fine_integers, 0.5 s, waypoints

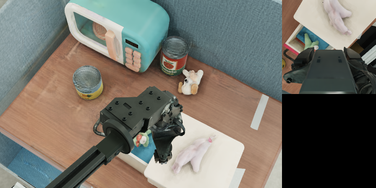R 268 -38 167, 1 -7 -100, -73 -69 4, 56. Camera 88 -125 765, 36 25 -90, 57 -82 0
26758,-3756,16667,28337,-12184,518,5600

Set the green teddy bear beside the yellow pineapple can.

27727,831,13942,23996,-20619,1053,5600
